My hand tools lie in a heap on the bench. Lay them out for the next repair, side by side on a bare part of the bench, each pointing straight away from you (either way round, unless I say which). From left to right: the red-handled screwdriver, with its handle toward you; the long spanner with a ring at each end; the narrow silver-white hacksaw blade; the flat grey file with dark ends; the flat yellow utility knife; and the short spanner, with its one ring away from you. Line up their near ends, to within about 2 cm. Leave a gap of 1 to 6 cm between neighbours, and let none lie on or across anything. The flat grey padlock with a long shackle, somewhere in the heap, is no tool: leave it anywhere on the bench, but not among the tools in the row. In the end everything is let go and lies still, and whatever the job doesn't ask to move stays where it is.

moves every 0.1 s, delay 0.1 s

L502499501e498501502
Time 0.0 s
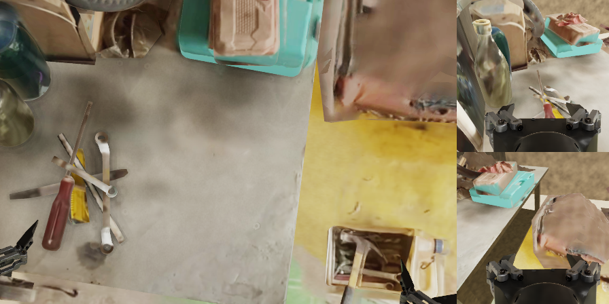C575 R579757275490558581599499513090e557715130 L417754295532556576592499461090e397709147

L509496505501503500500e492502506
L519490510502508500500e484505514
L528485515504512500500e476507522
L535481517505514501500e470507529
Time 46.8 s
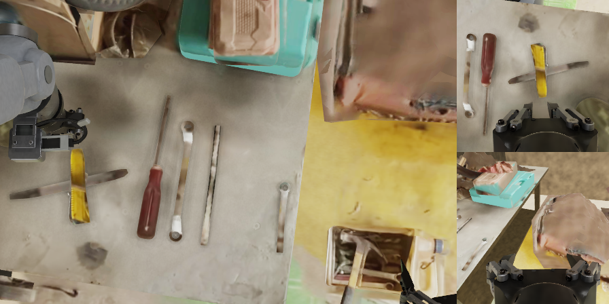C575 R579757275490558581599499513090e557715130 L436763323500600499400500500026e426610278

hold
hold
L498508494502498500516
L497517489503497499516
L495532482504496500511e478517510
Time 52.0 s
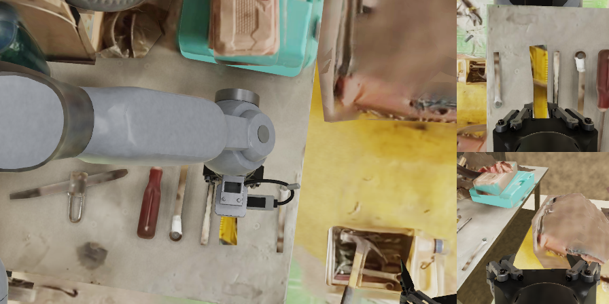C575 R579757275490558581599499513090e557715130 L509777305500600500400500510025e446636294

L525538494
L506535498e496545512
L503525497e491537510
L503515498
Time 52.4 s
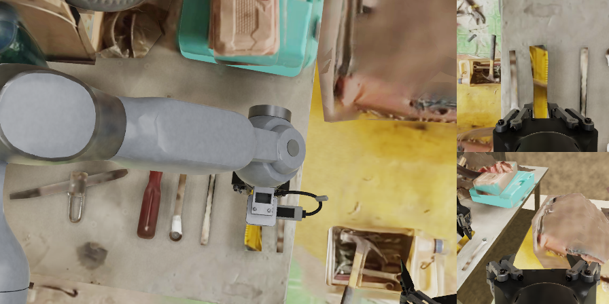C575 R579757275490558581599499513090e557715130 L515788305500600500401500511025e448650298

L501511497
L501506499e492515503
L500503499e492513503
L501502498
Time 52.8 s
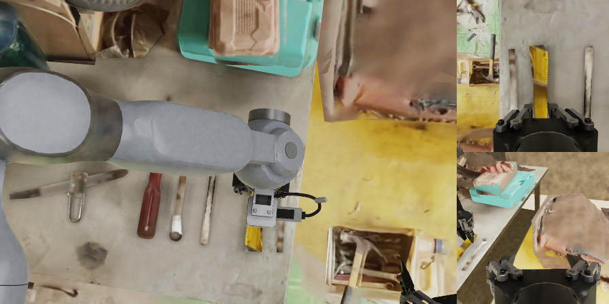C575 R579757275490558581599499513090e557715130 L515791304500600500401501511025e446656300

hold
hold
hold
L500501499500500500516
L500500499500500500516
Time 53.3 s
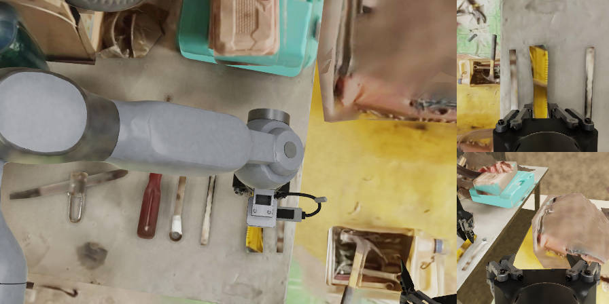C575 R579757275490558581599499513090e557715130 L515791304501600500401501510026e445657300

L500500499500500500514
L500500499500500500505
hold
hold
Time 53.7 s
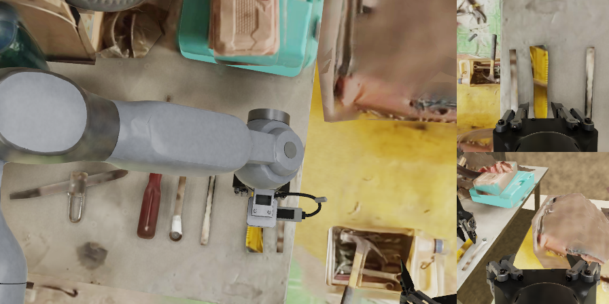C575 R579757275490558581599499513090e557715130 L515791304501600500401501510040e444656300

hold
L500488500
L500476500
L490463507e471487500
L478458512e458486500
L463465521
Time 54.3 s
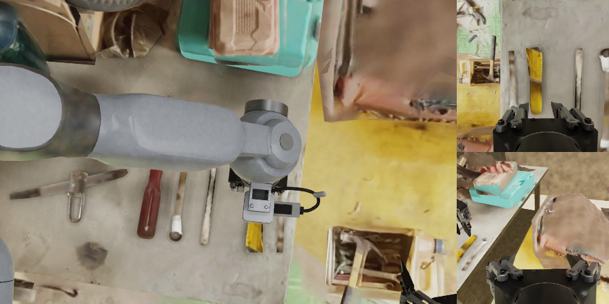C575 R579757275490558581599499513090e557715130 L510779307500600499400500510040e436651299

L454472525
L449480527
L452482525
L464487518
